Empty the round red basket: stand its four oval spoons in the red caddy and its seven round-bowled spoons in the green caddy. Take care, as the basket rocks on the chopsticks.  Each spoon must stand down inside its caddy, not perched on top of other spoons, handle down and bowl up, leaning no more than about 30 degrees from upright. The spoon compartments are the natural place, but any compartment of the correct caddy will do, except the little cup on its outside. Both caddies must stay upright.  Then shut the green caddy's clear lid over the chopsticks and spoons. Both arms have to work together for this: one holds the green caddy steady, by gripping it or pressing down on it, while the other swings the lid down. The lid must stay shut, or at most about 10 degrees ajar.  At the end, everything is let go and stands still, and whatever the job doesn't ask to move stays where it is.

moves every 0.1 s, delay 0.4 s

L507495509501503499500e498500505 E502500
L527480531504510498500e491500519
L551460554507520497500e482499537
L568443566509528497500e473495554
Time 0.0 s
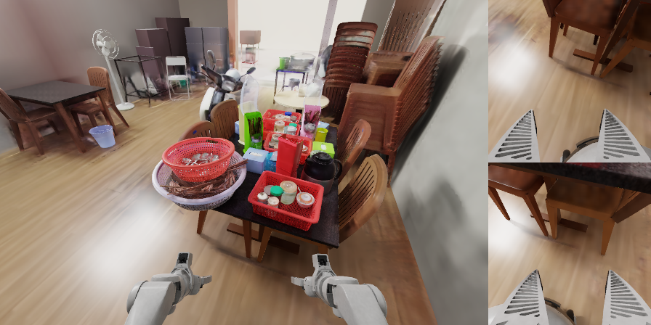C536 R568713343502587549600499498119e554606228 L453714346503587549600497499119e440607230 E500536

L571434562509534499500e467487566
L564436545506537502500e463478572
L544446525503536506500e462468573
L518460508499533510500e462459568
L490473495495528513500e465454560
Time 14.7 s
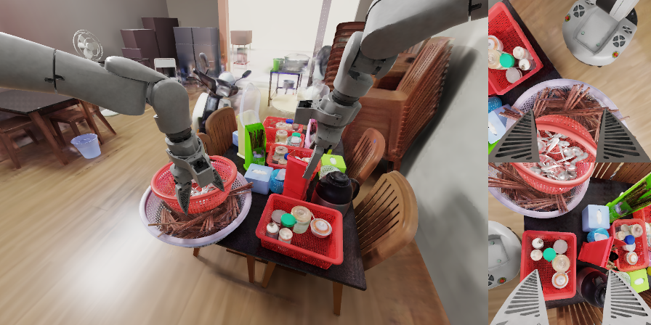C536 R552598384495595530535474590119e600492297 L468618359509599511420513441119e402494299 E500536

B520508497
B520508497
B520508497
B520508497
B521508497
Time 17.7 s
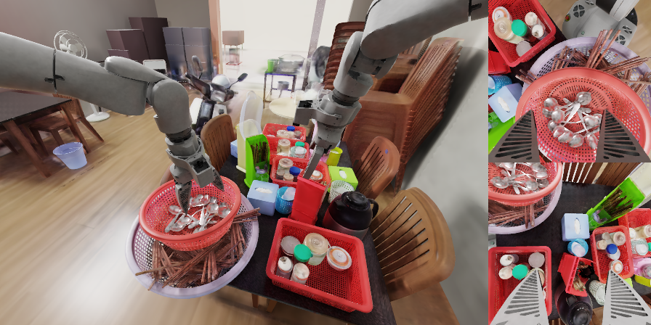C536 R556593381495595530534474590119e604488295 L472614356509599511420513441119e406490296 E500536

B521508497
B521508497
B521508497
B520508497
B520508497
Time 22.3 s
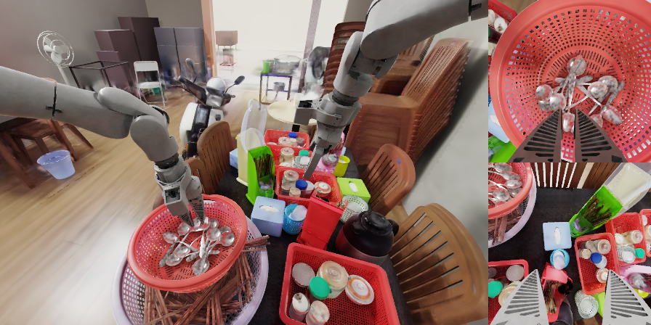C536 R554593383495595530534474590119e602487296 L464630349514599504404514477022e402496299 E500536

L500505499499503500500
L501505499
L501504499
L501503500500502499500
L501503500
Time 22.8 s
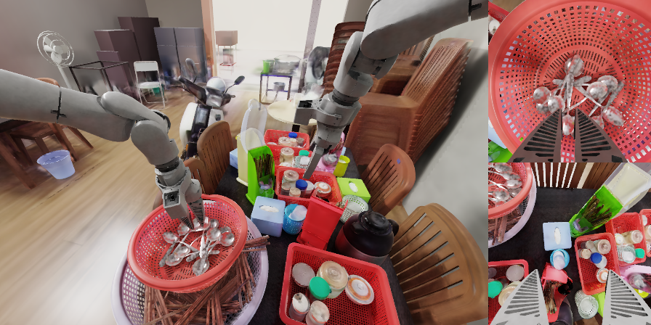C536 R554593383495595530534474590119e602487296 L463633348514599503403514481022e403498300 E500536

L501503500
L501503500500501500500
L501502500500502500500
L502502500
L502502500
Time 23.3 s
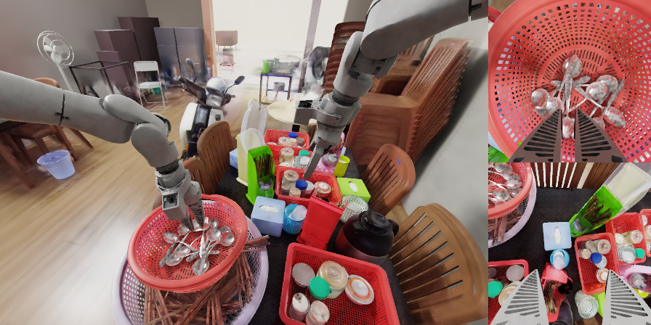C536 R554593383495595530534474590119e602487296 L463634348514599502402514484022e403498301 E500536

L501503500500502499500
L501503500
L501503500
L501502500500501500500
hold
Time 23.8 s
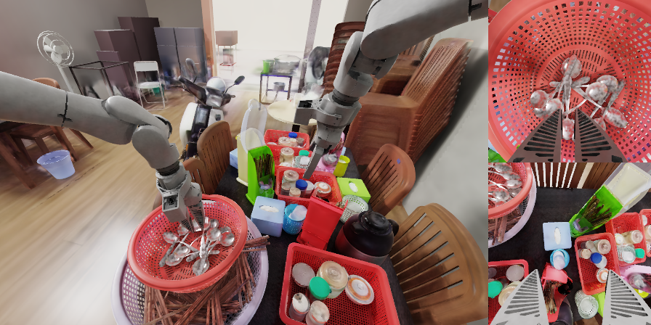C536 R554593383495595530534474590119e602487296 L463636348514599501402514486022e404499301 E500536

hold
hold
hold
hold
hold
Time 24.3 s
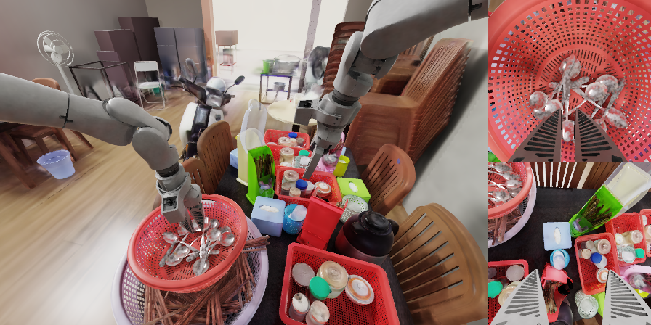C536 R554593383495595530534474590119e602487296 L463637348514599501402514487022e404500302 E500536

L502506500
L503512500
L503515500
L503515501501499499500
L503515502
L502514500
L502514500
L502515501
L502515501
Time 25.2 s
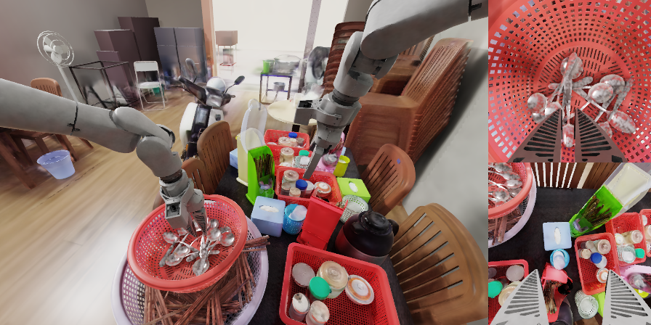C536 R554593383495595530534474590119e602487296 L465642348515599501402515488022e405502304 E500536

L501510501
L501504502
L500500503500499500478
L500500502500499500478
L500500501500500500492
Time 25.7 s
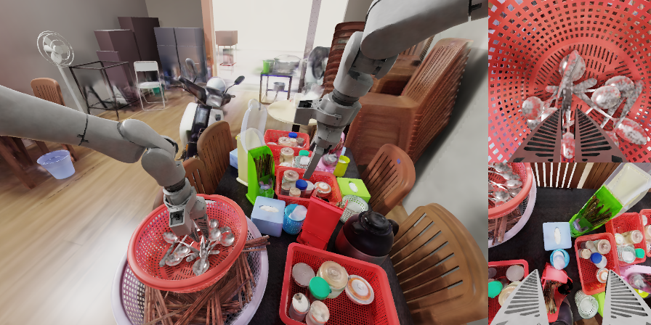C536 R554593383495595530534474590119e602487296 L466649347515599501402516488022e406506306 E500536

L501500500500500500492
L501500500500500500492
L500494502507500501492
L500488504515500501492
L499489503512499501492
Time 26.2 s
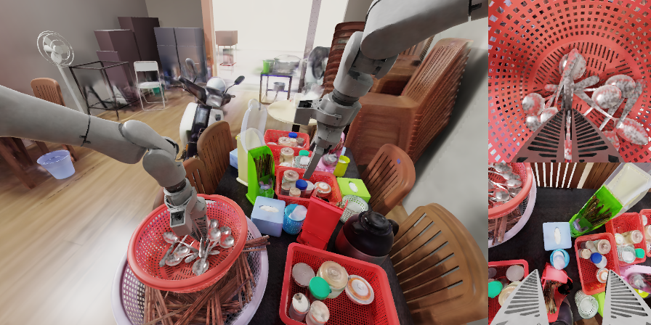C536 R554593383495595530534474590119e602487296 L466649348515599501402515488008e406506306 E500536

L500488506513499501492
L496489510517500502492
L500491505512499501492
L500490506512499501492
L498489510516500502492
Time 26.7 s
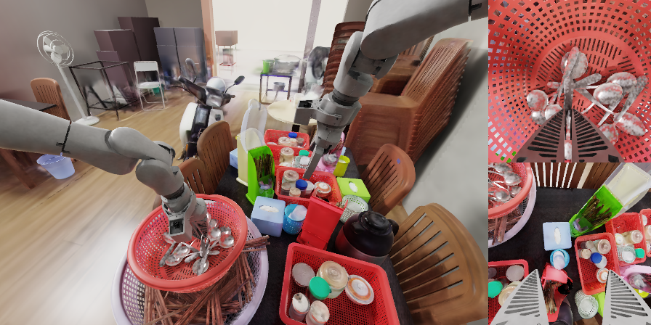C536 R554593383495595530534474590119e602487296 L466646349514598517402516490008e400505301 E500536

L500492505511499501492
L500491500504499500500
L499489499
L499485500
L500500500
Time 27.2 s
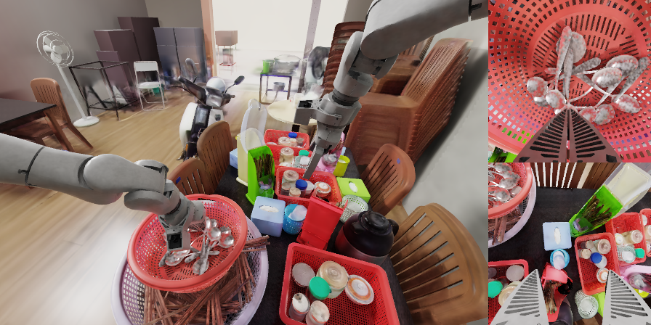C536 R554593383495595530534474590119e602487296 L465642353511591540401515494000e394508295 E500536

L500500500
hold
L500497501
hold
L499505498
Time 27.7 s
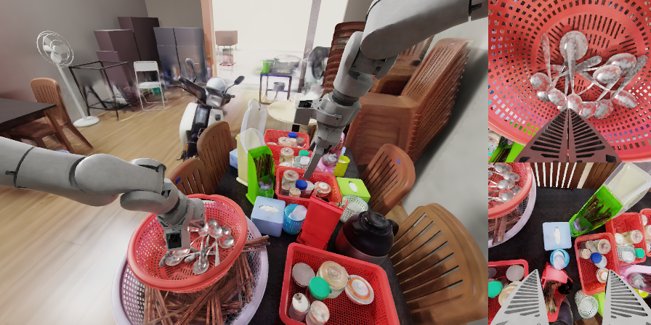C536 R554593383495595530534474590119e602487296 L465639353511590542401515494000e392507293 E500536

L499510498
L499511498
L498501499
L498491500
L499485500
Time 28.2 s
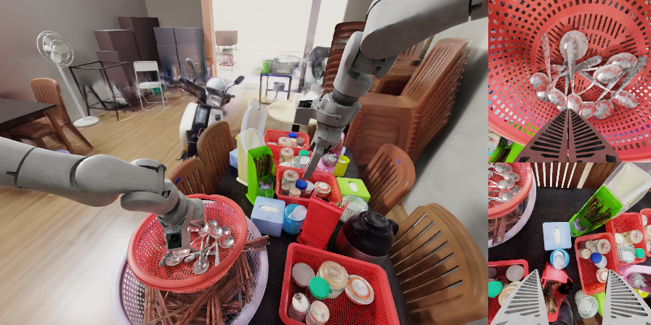C536 R554593383495595530534474590119e602487296 L465639353511590542401515494000e392507293 E500536

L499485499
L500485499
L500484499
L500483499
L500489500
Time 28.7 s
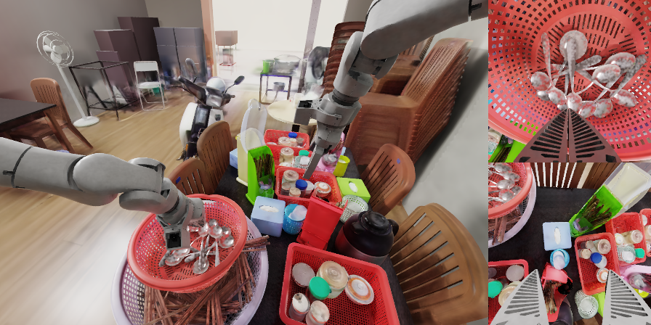C536 R554593383495595530534474590119e602487296 L465637353511590543401515494000e392507292 E500536

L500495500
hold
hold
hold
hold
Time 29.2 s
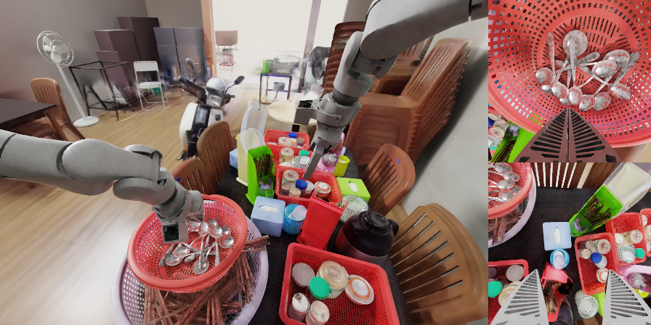C536 R554593383495595530534474590119e602487296 L465631353511590543401515494000e390504289 E500536

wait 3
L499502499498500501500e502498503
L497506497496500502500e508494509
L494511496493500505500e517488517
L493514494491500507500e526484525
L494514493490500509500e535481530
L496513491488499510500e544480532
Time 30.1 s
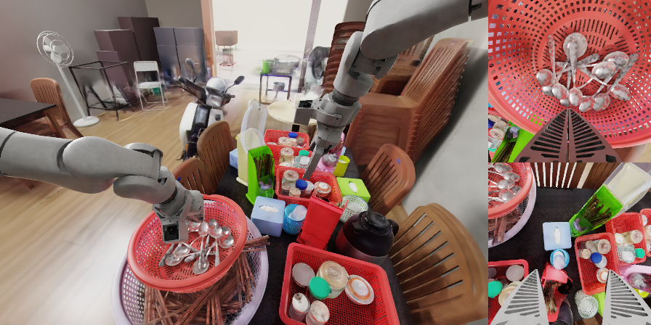C536 R554593383495595530534474590119e602487296 L465631352511591541401514494000e392503290 E500536

L502509492488499510500e551479532
L508506492489499510500e557481529
L515503491489499509500e561484525
L522501490490499508500e562487520
L527499489492499507500e560491515
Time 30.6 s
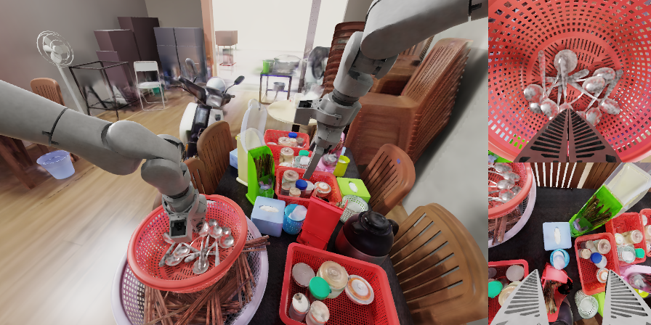C536 R554593383495595530534474590119e602487296 L463637347498597523401500489000e407495301 E500536

L529499487493500506500e555494510
L528500488494500504500e547497506
L523500490496500503500e536499503
L515500495e522500501
L506501499e510500501
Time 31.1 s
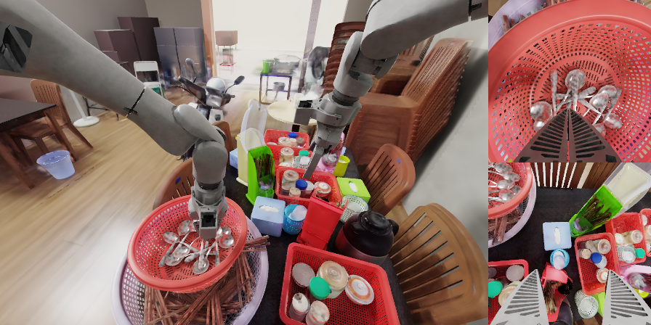C536 R554593383495595530534474590119e602487296 L473638340485599504402485486000e434488311 E500536

L502501502
L501500503
L501500503
L501500502
L501500503
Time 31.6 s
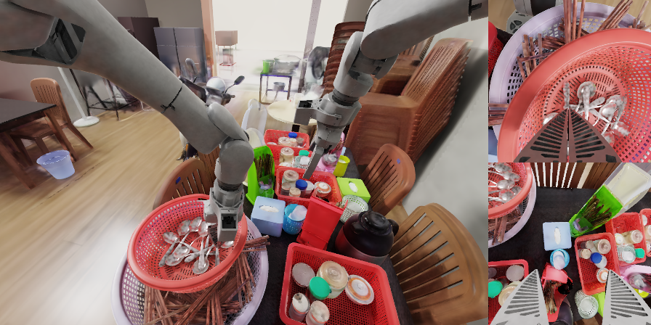C536 R554593383495595530534474590119e602487296 L480638335481598498403481488000e447487312 E500536

L501500502
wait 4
L499506500500499500523
L499512500501499500523
L497516500501499500518
L497517500
L497517499501500501500
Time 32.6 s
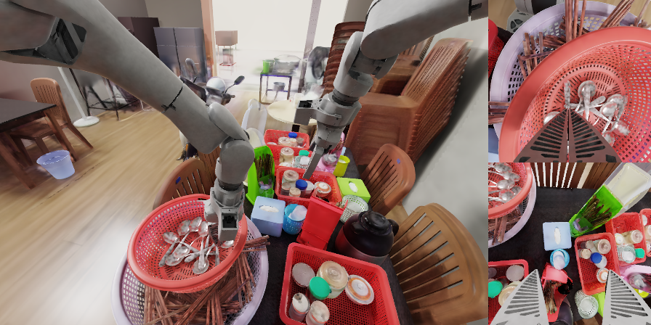C536 R554593383495595530534474590119e602487296 L481638336481598499403481487002e448487312 E500536

L497517500
L497514500502500501500
L496514499
L496515499
L495516499
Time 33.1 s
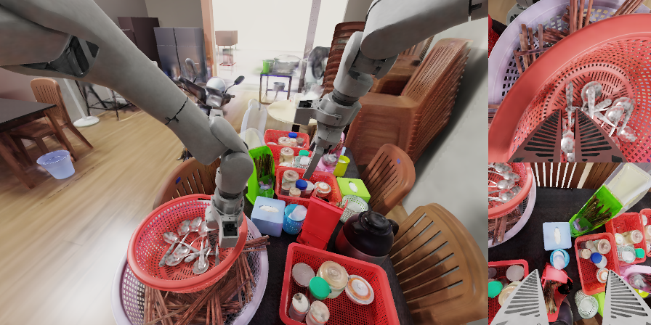C536 R554593383495595530534474590119e602487296 L480645336481598501403482485022e449491314 E500536

L497510501
L498505501
L499502501500500500478
L498501501500500500478
L498501501500500500491
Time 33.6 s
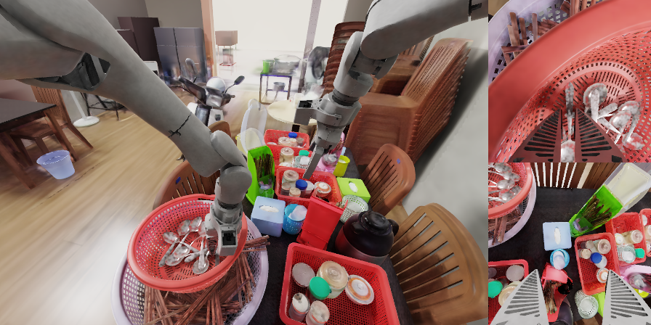C536 R554593383495595530534474590119e602487296 L479651336481598502403481485022e451495316 E500536

L498501501500500500492
L499501501500500500492
L499496500
L499491500
L500487499
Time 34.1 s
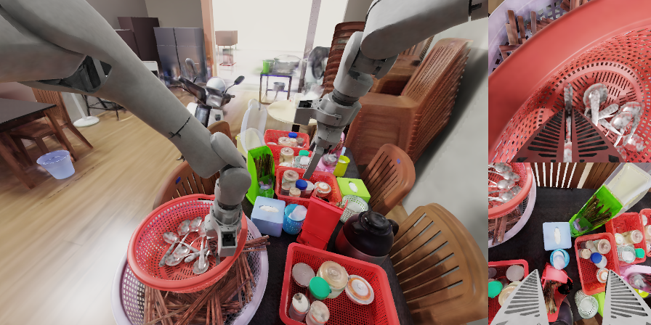C536 R554593383495595530534474590119e602487296 L479652336481598502403481484009e451495316 E500536

L500486497
L501485497
L501484497
L501483498
L500483498
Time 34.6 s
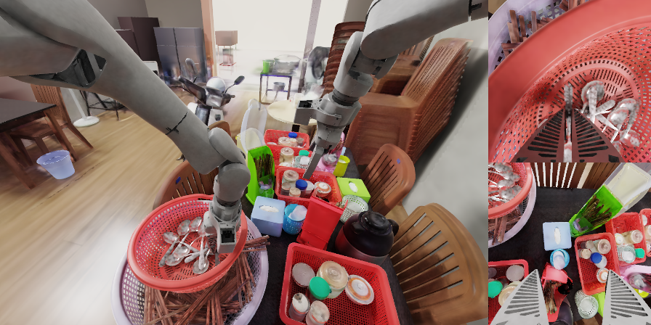C536 R554593383495595530534474590119e602487296 L479649337481598502403482484009e450493315 E500536

L500484497
L501484497
L501483497
L500483498
L500488498
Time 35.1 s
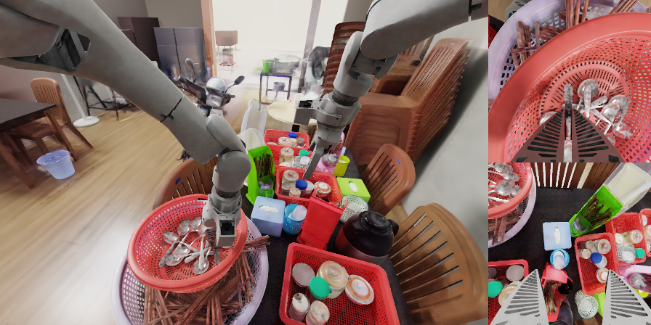C536 R554593383495595530534474590119e602487296 L479642337481598502403482484009e448488313 E500536

L501488497
L501486496
L501484497
L500484498
L500483498
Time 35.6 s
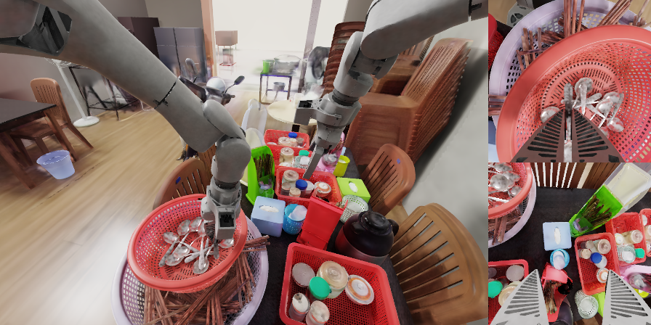C536 R554593383495595530534474590119e602487296 L479635337481598502403482484009e446484310 E500536

L501483497
L501483497
L500484497
L500489498
L501495497
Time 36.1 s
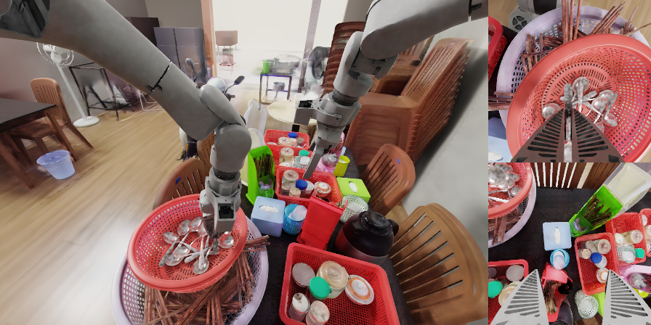C536 R554593383495595530534474590119e602487296 L479628337481598502403482484009e444480308 E500536

L501498497
L501498497
L500498497
L500499497
L500500498
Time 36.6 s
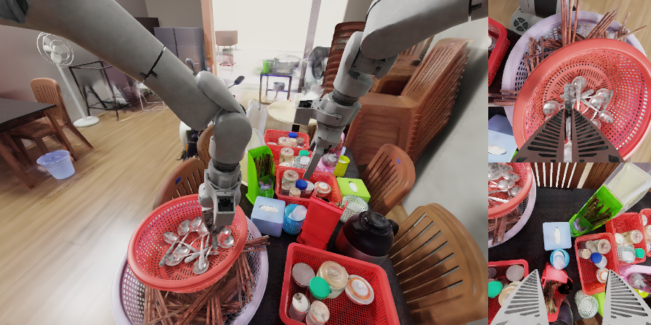C536 R554593383495595530534474590119e602487296 L479623337481598502403482484009e443477306 E500536

hold
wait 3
R494501499500495501460 L502497502502506500492
R488502499500490502460 L503495505505512500492
R486502498500490503465 L504494506506512499492
R486502497500489503491 L504495507506512499492
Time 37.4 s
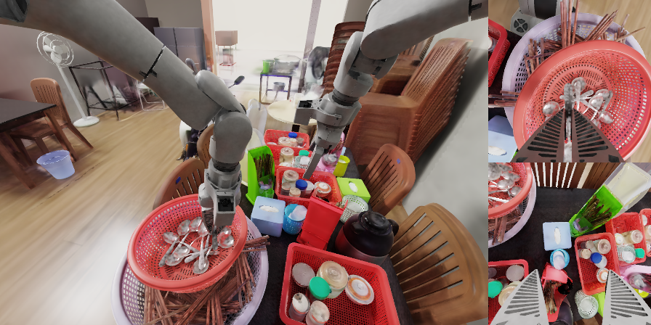C536 R554593383495595530534474590119e602487296 L479623336481598502403481484009e443476305 E500536

R486503497500488502495 L504495510506513499492
R486502497499489502500 L504496509505512499492
R486502497499489503500 L504497510505512499492
R486503498500488503500 L505497511506513499492
R487504498500489502500 L505497510506512499492
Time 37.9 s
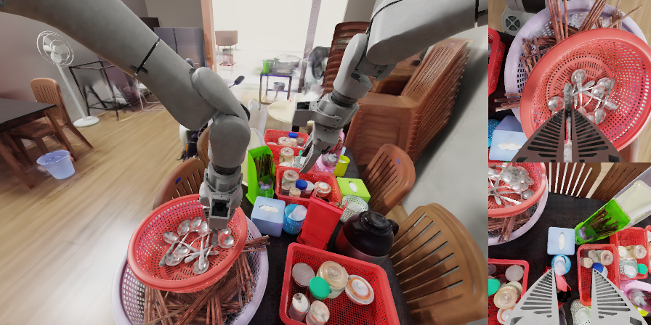C536 R549594383487595529520474594064e604488295 L480621339483598513401483501009e443473303 E500536

R487504497499490502500 L506498511505512499492
R487504497499489502500 L506498513506512499492
R487504497500489502500 L506498512505512499492
R488504497500489503500 L507498512505511499492
R488504497499489503500 L507499514505512499492
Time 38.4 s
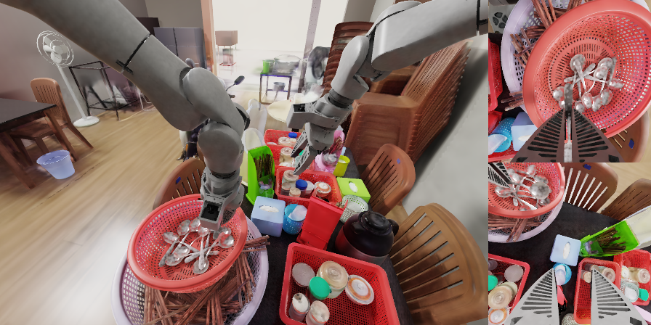C536 R541594382478594525502474597064e606490295 L483619344489596525404483521009e442471300 E500536

R488504498499489502500 L507499513506512499492
R492503498499494501500 L504500507503507500492
R490502498500493501500 L505499508503507499492
R488501498500491502500 L507499514505510499492
R486502498500489502500 L507499514505511499492
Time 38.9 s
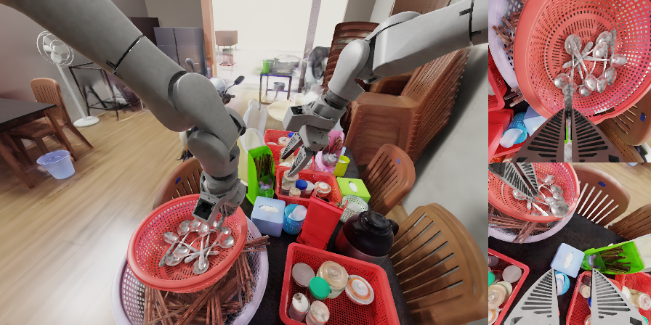C536 R535596381470593520485474595064e606493296 L486618350497593536410482539009e441470299 E500536

R491502498500493502500 L505499509503507499492
R491502498499493502500 L505499508503507499492
R490502498499492501500 L506499510504509499492
R489503498500491501500 L506499511504509499492
R490503498500492501500 L506499510504508499492
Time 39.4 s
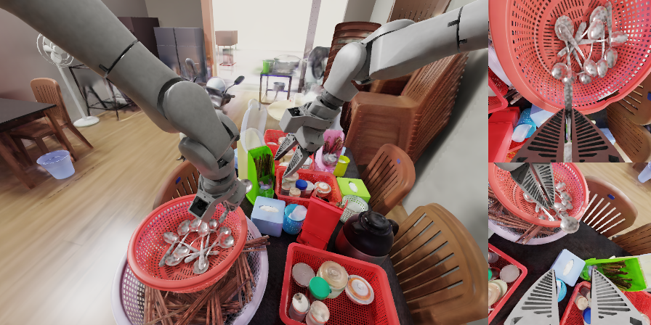C536 R530596381465592516472474592064e605496298 L489618355504591542417479551009e440470299 E500536

R494502498500495501500 L504499507503505499492
R494501498500495501500 L504499506503505499492
R493501499500494501500 L505499508503506499492
R493502499500494501500 L505499507503506499492
R494502498499494501500 L505499508503505499492
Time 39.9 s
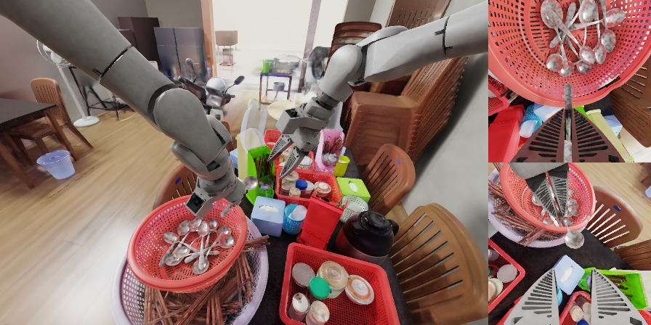C536 R526597380462592511462473588064e604499301 L491618359510588546424477561009e440470300 E500536

R494502498499495501500 L505499507502505499492
R495502499500495501500 L504499506502505499492
R495502499500496500500 L503499507502504499492
R497501499 L503499504
R497501499500497500500 L503499505501502499492
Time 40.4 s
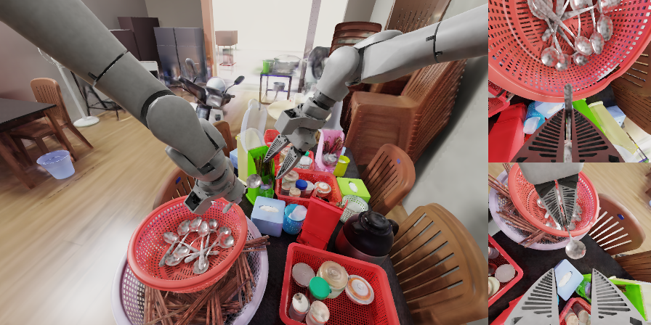C536 R523597380459591507455473585064e603501303 L492618362516586549430474567009e439471300 E500536

R497501499500496501500 L503499505502503499492
R496501498500496501500 L503498506502503499492
R496501498 L503499504502503499492
R497501499500497500500 L503499504501503499492
R497501499 L503500503501503499492
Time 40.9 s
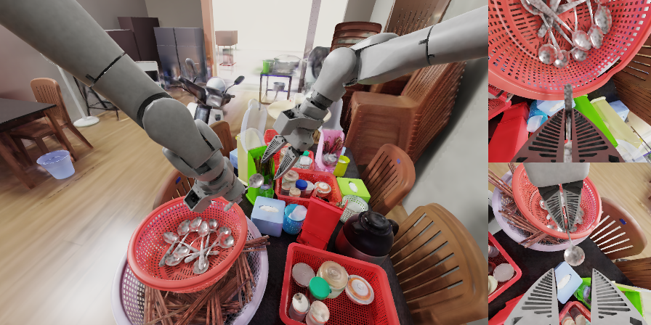C536 R521598380458591505450472582064e601503304 L493618364519584550434473570009e438471300 E500536

R497501499500497500500 L502499504
R497501499 L502499504501502499492
R498501499500497500500 L503499504502503499492
R498501499 L502499505502502499492
R497501499500497501500 L502499503501502499492
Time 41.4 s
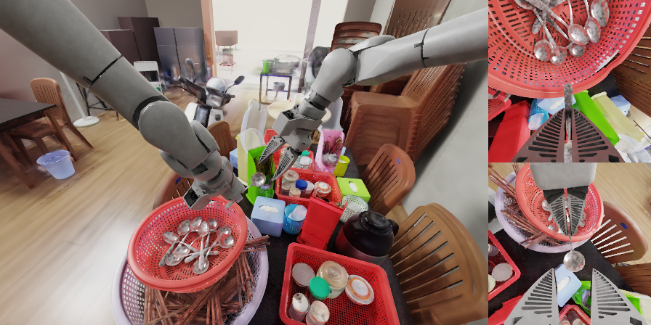C536 R519598379457590504447472580064e601504305 L494617366522583551438472573009e438471300 E500536

R497501499 L502500502501503500492
R498501499500498500500 L503499503
R498501499500497500500 L503499504501502499492
R497501499 L502499504501503499492
R498501499 L501499503
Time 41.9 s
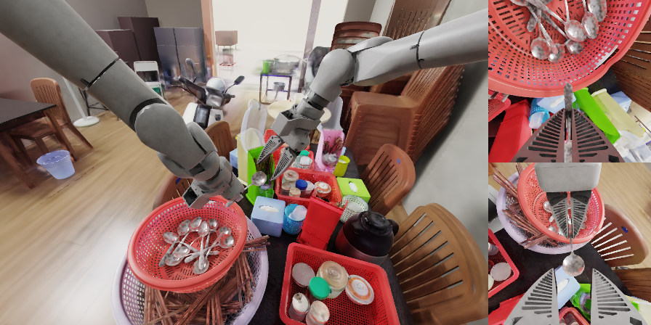C536 R518598379456590502445471578064e600505306 L495617367524582552440471575009e437472301 E500536

L502499503
L502498503
L502499503
hold
hold
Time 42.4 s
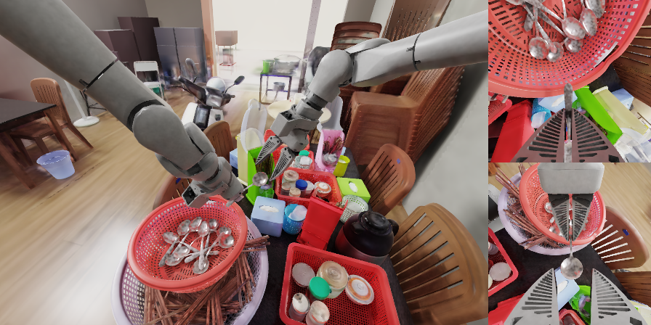C536 R517598379456590501443471577064e599506307 L495617367526582551443470576009e437472301 E500536

hold
hold
R498506500
R496511501500499501500
R494514502501498502500
